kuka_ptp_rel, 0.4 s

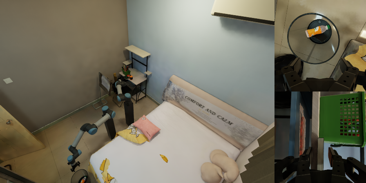R joints -207 -1 43 -222 -135 -90, 771 -694 746, 30 -95 -1, 0 -1 100, 32. L joints -75 -8 42 -130 -82 85, -384 1046 509, -16 6 -99, 34 -94 -11, 76. Camera -1479 746 2666, 57 -47 -67, -65 -76 -1

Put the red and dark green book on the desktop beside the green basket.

R: PTP_REL {A1 0.30, A2 -5.86, A3 8.46, A4 1.58, A5 8.88, A6 2.01}
R: GRIP(50.0)
L: GRIP(76.4)
